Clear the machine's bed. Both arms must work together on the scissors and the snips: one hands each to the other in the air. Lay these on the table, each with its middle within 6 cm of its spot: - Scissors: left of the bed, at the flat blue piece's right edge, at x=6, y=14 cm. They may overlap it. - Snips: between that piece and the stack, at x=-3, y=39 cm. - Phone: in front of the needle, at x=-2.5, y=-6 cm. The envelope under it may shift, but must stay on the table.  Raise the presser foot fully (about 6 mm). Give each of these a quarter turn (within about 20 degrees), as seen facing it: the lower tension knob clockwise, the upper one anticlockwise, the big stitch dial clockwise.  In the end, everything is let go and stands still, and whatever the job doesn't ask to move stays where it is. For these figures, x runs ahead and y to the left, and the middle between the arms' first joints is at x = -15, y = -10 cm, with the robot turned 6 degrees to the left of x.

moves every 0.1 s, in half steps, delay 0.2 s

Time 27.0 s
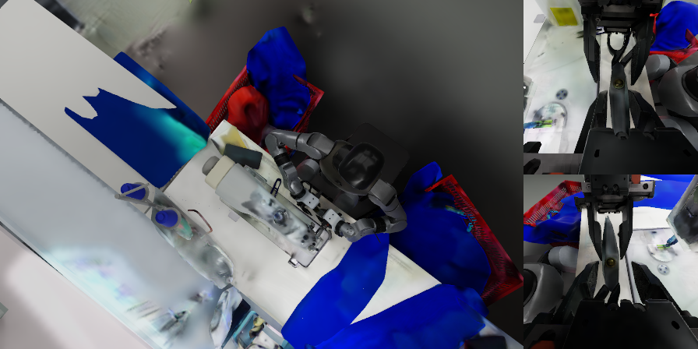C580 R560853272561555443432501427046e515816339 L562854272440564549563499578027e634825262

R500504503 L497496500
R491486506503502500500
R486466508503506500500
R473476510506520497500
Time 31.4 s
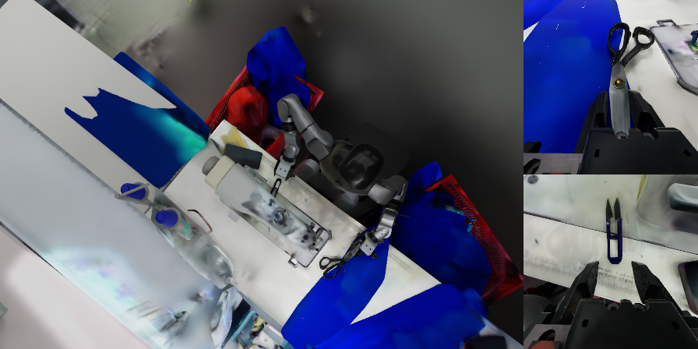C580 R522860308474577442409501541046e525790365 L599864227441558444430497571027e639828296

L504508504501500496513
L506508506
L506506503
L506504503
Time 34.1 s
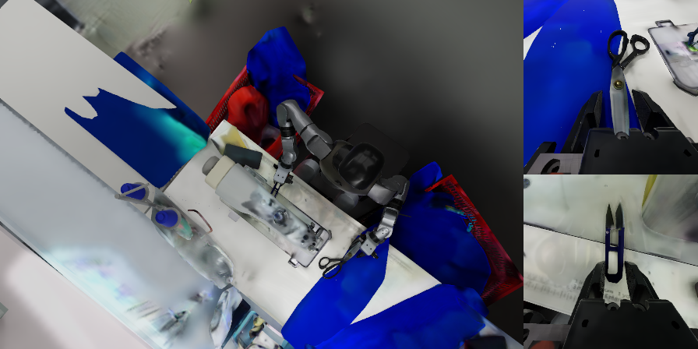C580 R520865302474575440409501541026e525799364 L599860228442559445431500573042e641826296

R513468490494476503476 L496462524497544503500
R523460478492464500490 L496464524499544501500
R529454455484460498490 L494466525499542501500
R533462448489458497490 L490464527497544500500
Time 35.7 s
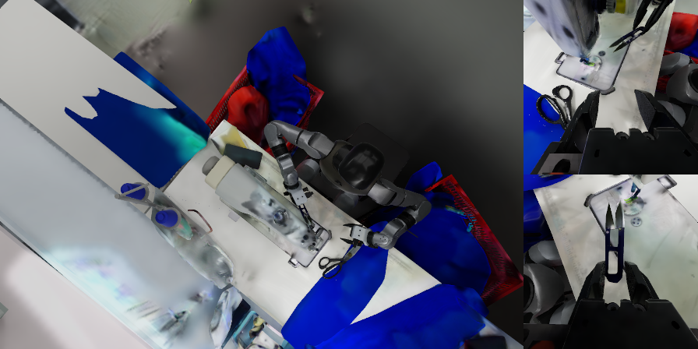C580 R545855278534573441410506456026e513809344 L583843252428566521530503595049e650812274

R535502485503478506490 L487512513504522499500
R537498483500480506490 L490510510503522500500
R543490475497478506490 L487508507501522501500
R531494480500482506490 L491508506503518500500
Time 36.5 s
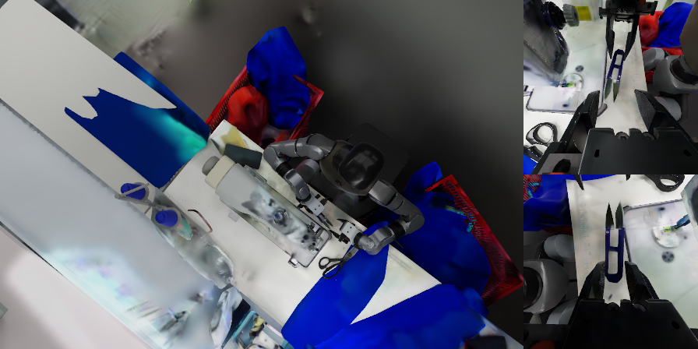C580 R560855272546577455427505432026e513817324 L576846259438564545558499581049e644814263

R514490489496494501490 L496502499500508503500
R513490487496494501490 L494502497500508503500
R513490487496494501490 L493500496500508503500e493492484
R511490486496494501490 L494500497500508503500e494488483
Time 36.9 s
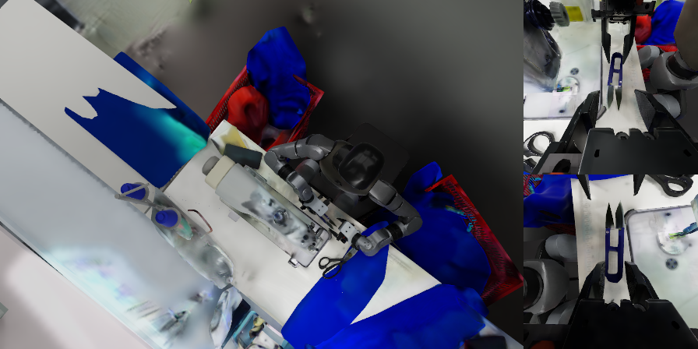C580 R563855271546577457430503429026e514818321 L576847260441564550564499577049e643815261

R509490489 L496498499
R506488489 L493494496
R504490490 L494494494
R503488489 L496492493
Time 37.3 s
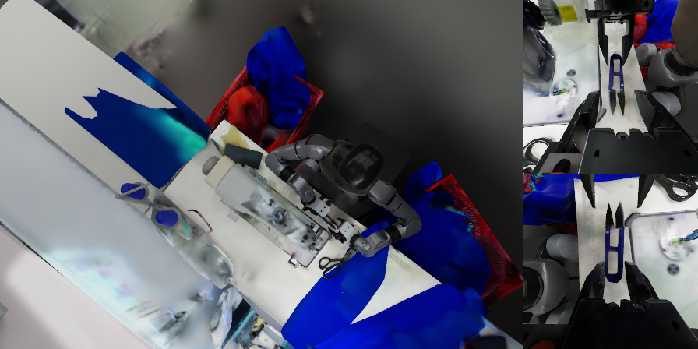C580 R565855271547578459431503427026e515818318 L576848260444564553568499573049e642814259

R503488489494500497490 L496492493
R501488490 L496494493
R501490490 L496496493
R500492492 L499498496
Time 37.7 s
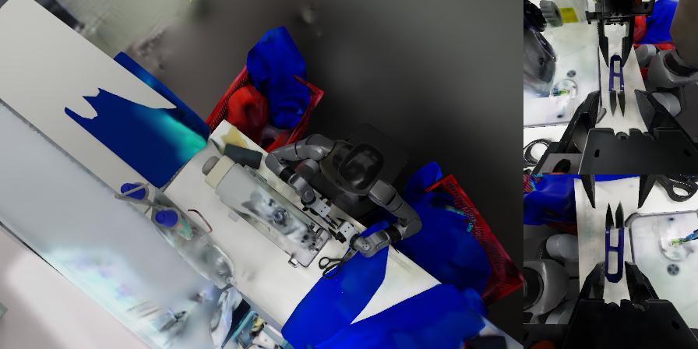C580 R565855270547578458432502427026e515818318 L576848260444563553568499573049e642814259

R500494494
hold
hold
hold
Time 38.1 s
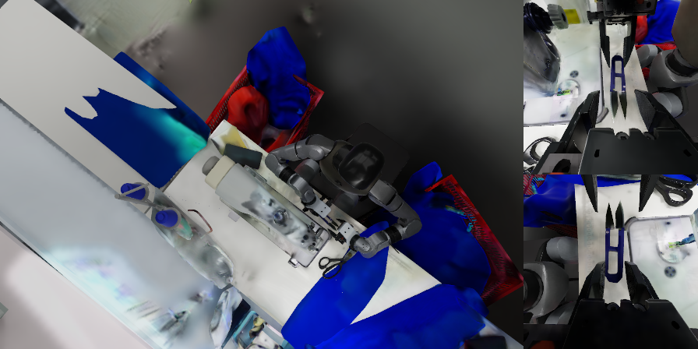C580 R565854269548577457431502427026e515818318 L575848260443563553568500574049e642814259

hold
L493512510500504500500
L487520515500506500500
L487528518499508499500
L494522511499506499500
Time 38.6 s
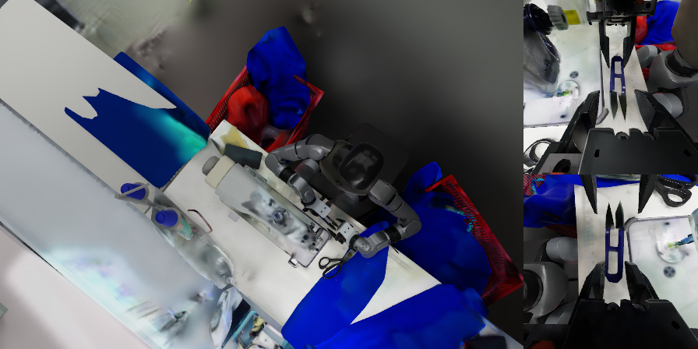C580 R565854269547577457431502427026e515818318 L575848260443563553568500574049e642814259

L494520511
L493518510499504499500
L493516510499506499500
L494516508
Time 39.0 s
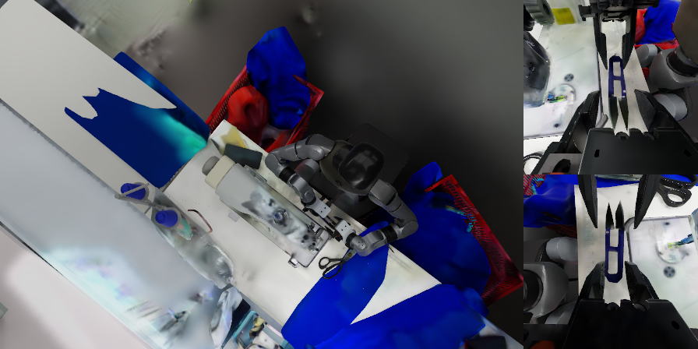C580 R565854269547577457431502427026e515818318 L573851262445562555570499571049e640817259

L496516510499504499500
L494516511499506499500e494500494
L493514510e493500493
L496510507
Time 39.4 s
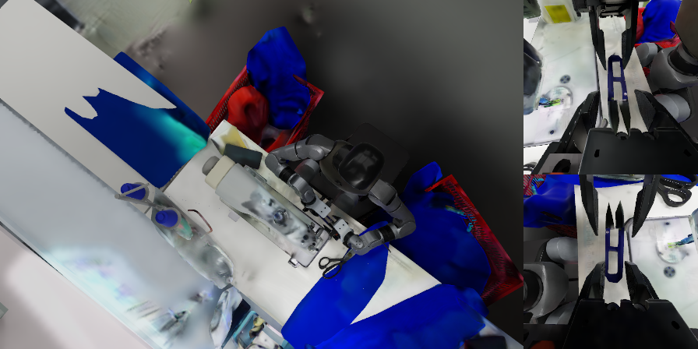C580 R565854269548577457431502427026e515818318 L572853264446562556572499569049e638818258

L500508506
L500504503499502501460
L499502501499502501460
L499502501499502501464
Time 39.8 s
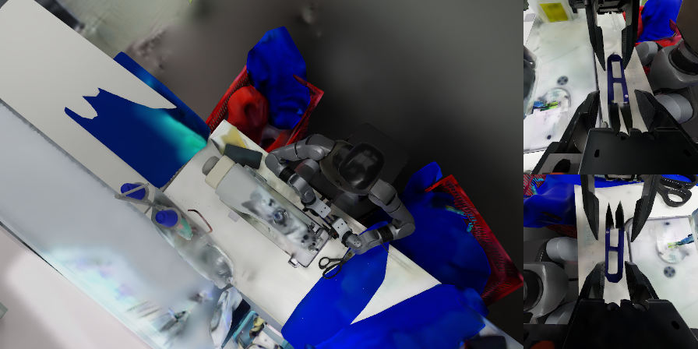C580 R565854269548577457431502427026e515818318 L571855265447563557573499568043e638818258

L500504503499502499475
L500502503499500499475
L500502503500500500475
hold
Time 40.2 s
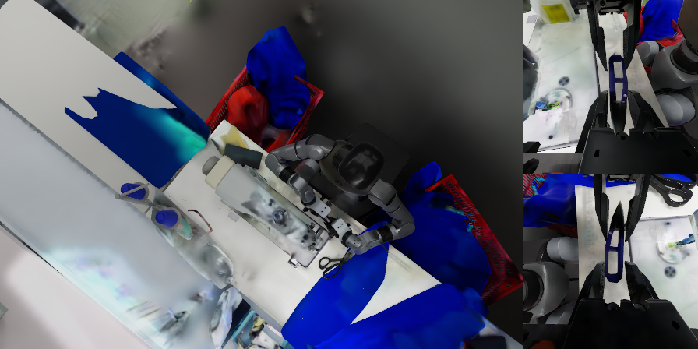C580 R565854270548577457432502427026e515818318 L571855264446563557573500568026e638818258

hold
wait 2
R500500500499500501522
R500500500499500501522
R500500500500500500517
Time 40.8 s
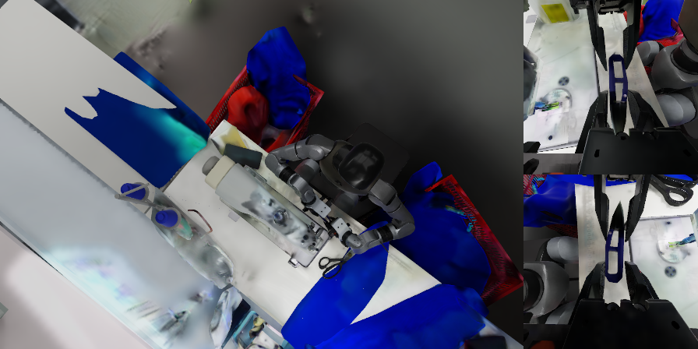C580 R565854270548577458432502427026e515818318 L571855264446563556573501569026e638818258

R500504503
R500504503
R499504501
R499502501
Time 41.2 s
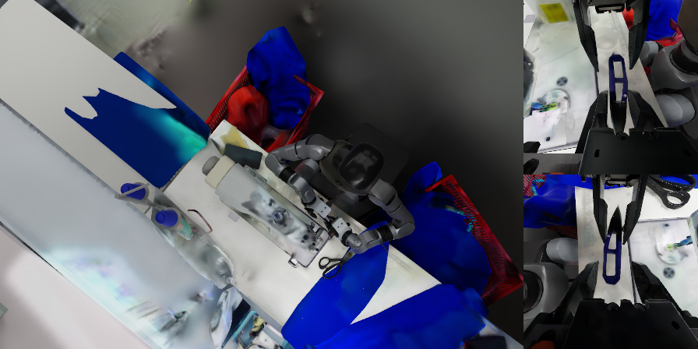C580 R565854269548576456431501427046e515818318 L571855265447563557573500568026e638818258

R494484511501498499500
R490466521499496496500
R487474547493492484500 L510500487499490499490
R484494564489490477500 L523500478499478499490
R485506565486488477500 L527500473500472500490
R495498561480484477500 L530492465501466504490
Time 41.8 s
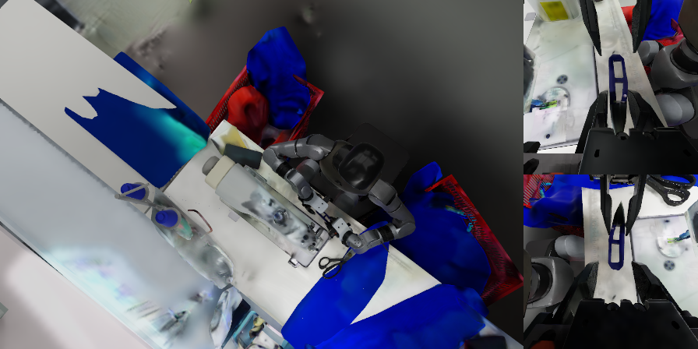C580 R562852275551575458432505427046e512814325 L573856264446564555571499571026e639817259

R484500561482486481500 L536490456500460503490
R476504561485488484500 L547492445499454501490
R471502556486488489500 L547490439497452503490
R461498555487492493500 L544488439496458504490
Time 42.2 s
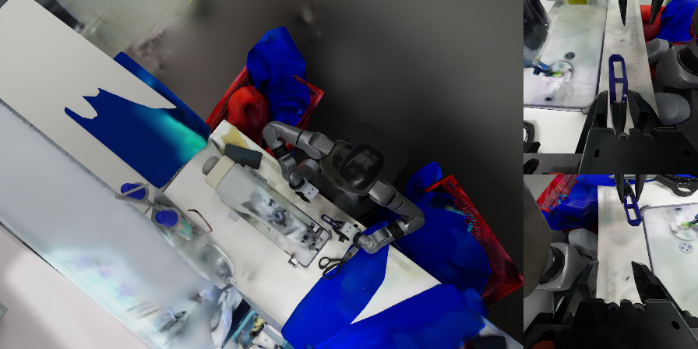C580 R559854286561566456436508424046e512806344 L579856259438564545557497582026e645814264

R454500559487494496500 L541490448497464503490
R450500560490494499500 L538490451499466504490
R447500558490496501500 L541492454500466503490
R442500558493496504500 L544492454500466503490
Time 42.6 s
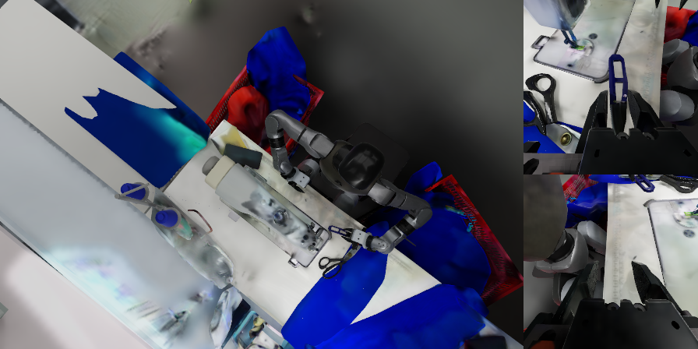C580 R551855298566560455440506420046e514796353 L588856250428565525532498595026e651809271

R439500558494498506500 L546492452499468501490
R435500556499500510509 L550494451499466501490
R432500556500500514509 L551494449499466501490
R430500555500502514505 L553494448499466501490
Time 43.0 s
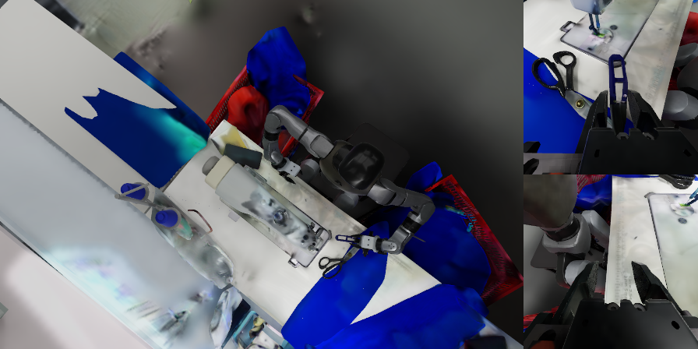C580 R541855308566560454441501419048e515791354 L596855242424564511513499599026e652808275

R428500552500502517507 L554496449500466503490e501508516
R423500550503502520507 L558496451501466501490e500510514
R420500550503502523500 L560496449500466500490
R420500550504504524506 L565496447501464499490
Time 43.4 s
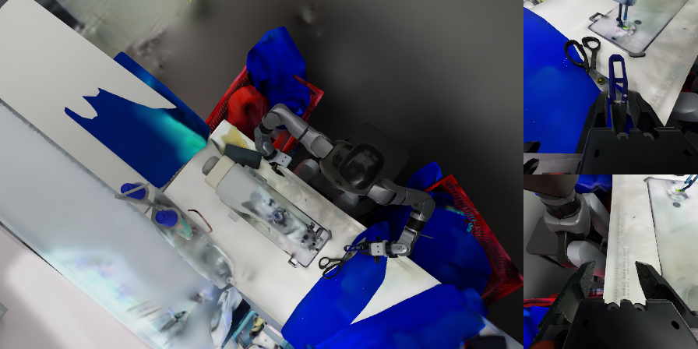C580 R529855316560565453442495419059e515789355 L605855233423564495494500600026e653808277

R420498548505504525505 L568496444500462500490
R432498542506504523500 L563498449501466501490
R443498534504502518517e506510509 L564498451501466501490
R452498528504502516517e506512509 L568500450500464500490
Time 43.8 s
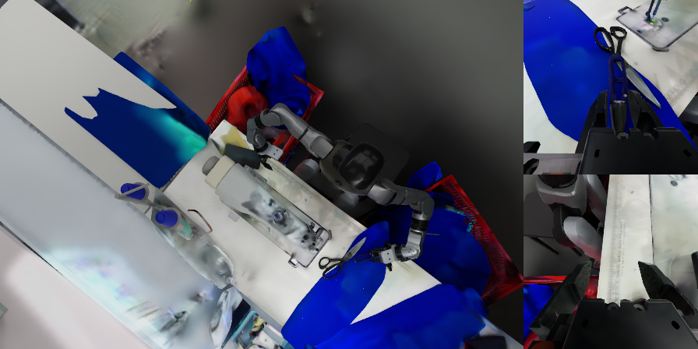C580 R518855323552572454443489419065e516789355 L614855226425564482477500597026e653809278

R455496520504502516510 L564500451500466500490
R439494524506502523500 L565500450501464499490
R426498533508500528500 L570500448501462499490
R429498536510500530500 L564500457501466499490
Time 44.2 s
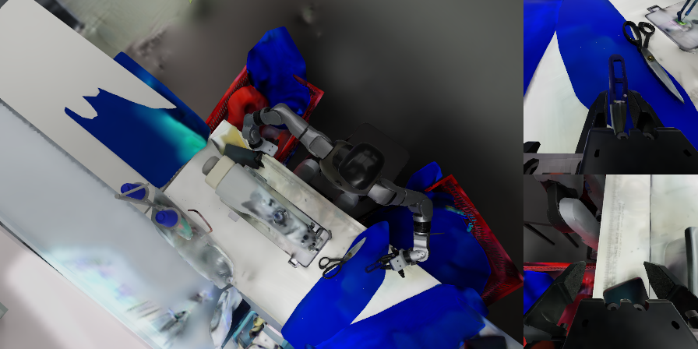C580 R509855327544578455444485418082e516791356 L625855216431564466456500590026e652811276

R426500539514498531500 L565504455500464500490
R421500539515496535500 L570506451501460499490
R435498531511498528500 L557504461501468499490
R447500535517496526500 L555510468501466496490
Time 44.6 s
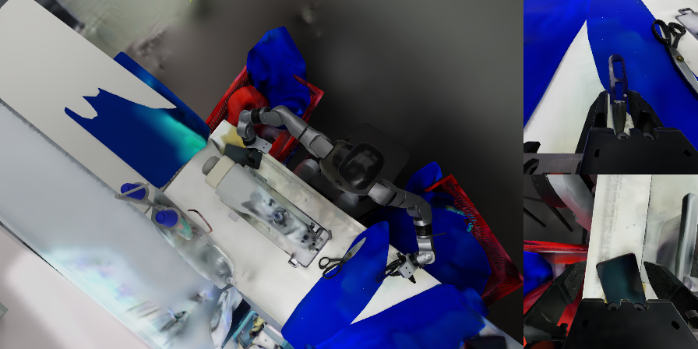C580 R498856331531586459449478417082e516794355 L634856208438563453440499580026e650812272

R450500529517494526500 L552516473501466496490
R453502524515494524500 L545514475501470496490
R462502524517494520500 L541520482503470497490
R469502522517494517500 L535522487504470496490
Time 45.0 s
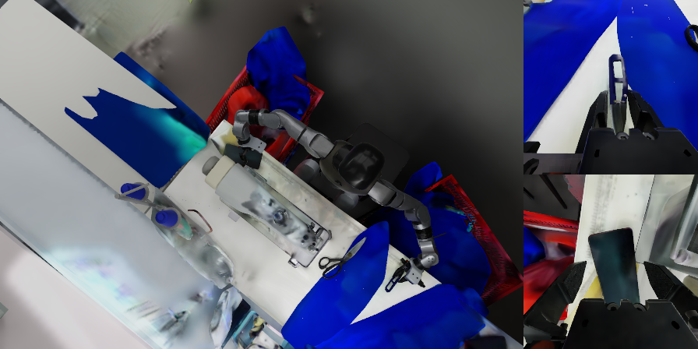C580 R488856333519592465457476413082e514796352 L642857201448563442425500566025e648813269

R470502518515494516500 L530520490503472497490
R473498515511494514500 L524516493503478497490
R480500514513494513500 L517512494501486499490
R486502514513494510500 L513510496501492499490
